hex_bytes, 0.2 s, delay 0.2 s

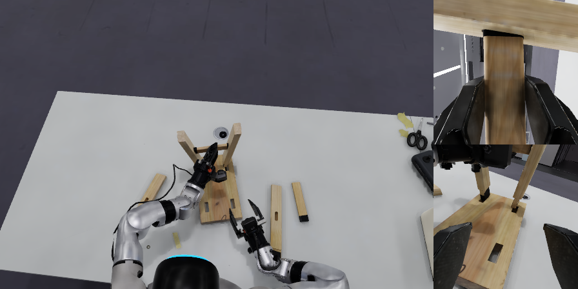R 73 933 312, -38 10 92, 91 -17 39, 58. L -3 885 488, 42 -9 90, 5 100 7, 28. Camera 1043, 0 87 49, 100 0 0

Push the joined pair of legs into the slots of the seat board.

80080080080080080050E81B80181B80D7F6803FFF
